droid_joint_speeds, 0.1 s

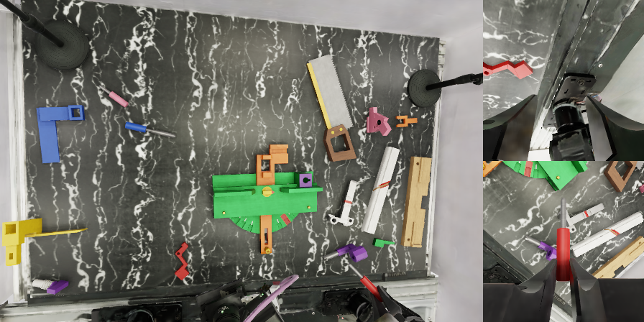R joints 49 65 85 -77 14 -13, 180 -169 276, 53 24 -82, 76 -57 33, 13. L joints -56 82 65 -75 11 16, 90 133 120, -17 -9 -98, -93 -32 19, 50. Camera 458 179 723, -6 -18 -98, 2 -98 18

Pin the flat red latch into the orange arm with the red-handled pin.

[0.00, 0.00, 0.00, 0.00, 0.00, 0.00, 1.00, -0.14, -0.07, -0.11, 0.02, -0.14, 0.29, 0.44]
